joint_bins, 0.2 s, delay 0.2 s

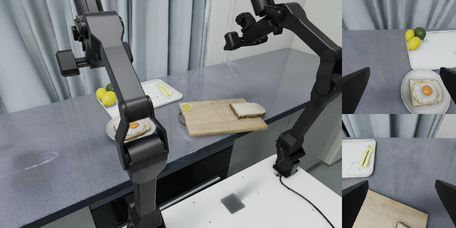R joints 1 80 106 -64 0 0, 356 -279 285, 79 1 -62, 2 -100 1, 85. L joints -1 82 113 -68 0 0, 352 275 305, 80 -2 -60, -2 -100 0, 86. Camera -288 383 545, 72 -41 -55, -49 -87 0

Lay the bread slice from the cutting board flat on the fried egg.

116 114 101 132 120 123 253 113 120 111 136 131 118 208
